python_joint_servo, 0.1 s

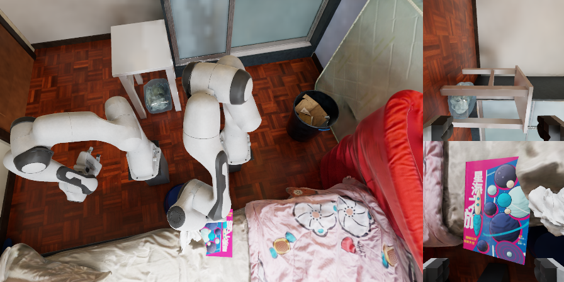R joints 105 16 42 -135 7 133 15, -415 -32 135, 3 -34 -94, 15 93 -34, 77. L joints 105 61 2 -122 -57 93 138, 85 547 -70, 95 -31 -5, 5 -2 100, 77. Camera -542 -30 1188, 42 -7 -90, -18 -98 0
right.servo_j([1.832, 0.277, 0.741, -2.350, 0.129, 2.330, 0.259])
right.gripper.move(0.077)
left.servo_j([1.829, 1.059, 0.027, -2.132, -0.991, 1.630, 2.412])
left.gripper.move(0.077)

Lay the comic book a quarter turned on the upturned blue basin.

right.servo_j([1.810, 0.331, 0.712, -2.330, 0.190, 2.267, 0.209])
right.gripper.move(0.078)
left.gripper.move(0.078)
